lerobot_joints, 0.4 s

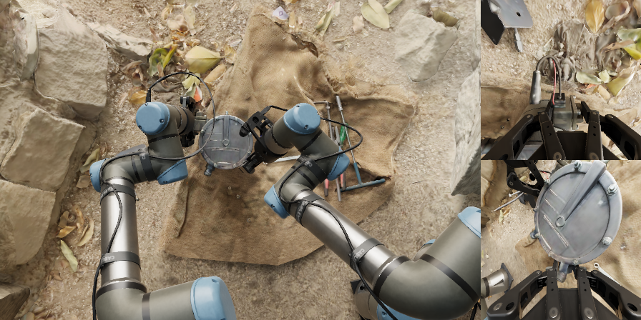R joints -59 -107 -113 -43 119 2, 478 -19 115, -13 47 -87, 47 -74 -47, 34. L joints -90 -117 -98 -50 75 -73, 640 97 96, 11 -24 -96, 94 -29 18, 62. Camera 352 33 1439, 11 -3 -99, -25 -97 0
{"right_j1.pos": -58.9, "right_j2.pos": -106.9, "right_j3.pos": -113.0, "right_j4.pos": -42.8, "right_j5.pos": 119.0, "right_j6.pos": 1.8, "right_grip.pos": 39, "left_j1.pos": -90.5, "left_j2.pos": -117.3, "left_j3.pos": -97.6, "left_j4.pos": -49.7, "left_j5.pos": 75.1, "left_j6.pos": -72.8, "left_grip.pos": 71}

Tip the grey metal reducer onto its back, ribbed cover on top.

{"right_j1.pos": -59.8, "right_j2.pos": -107.8, "right_j3.pos": -111.1, "right_j4.pos": -46.1, "right_j5.pos": 120.9, "right_j6.pos": 0.1, "right_grip.pos": 0, "left_j1.pos": -90.6, "left_j2.pos": -118.4, "left_j3.pos": -95.7, "left_j4.pos": -52.3, "left_j5.pos": 75.6, "left_j6.pos": -73.1, "left_grip.pos": 26}
